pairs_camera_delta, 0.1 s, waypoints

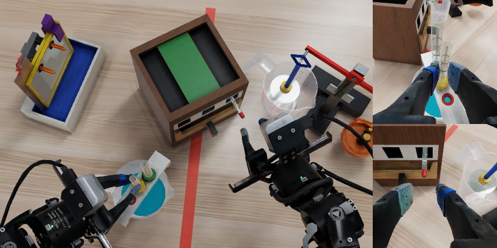R 105 6 717, -40 -60 70, 89 -45 12, 25. L -77 88 677, 76 -40 51, 57 79 -24, 9. Camera 818, 0 -29 -96

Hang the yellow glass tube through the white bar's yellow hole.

R: position x=+0 y=+0 z=+0 rotation rx=+0.2 ry=-0.2 rz=-0.1 grip=+1 | L: position x=+1 y=+1 z=+1 rotation rx=+0.0 ry=+0.1 rz=+0.2 grip=-9
